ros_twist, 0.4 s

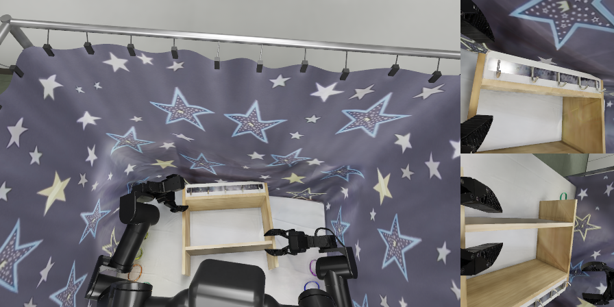R 257 -161 248, 3 78 -62, 99 8 15, 49. L 439 198 259, 23 -50 -83, -96 -25 -12, 105. Camera 72 7 1406, 45 1 -89, 6 -100 2

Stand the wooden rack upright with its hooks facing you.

right_twist: {linear: {x: 0.005, y: -0.008, z: -0.007}, angular: {x: -0.16, y: 0.19, z: 0.04}}
right_gripper: {position: 0.048}
left_twist: {linear: {x: 0.029, y: 0.013, z: -0.013}, angular: {x: -0.19, y: 0.12, z: -0.20}}
left_gripper: {position: 0.105}
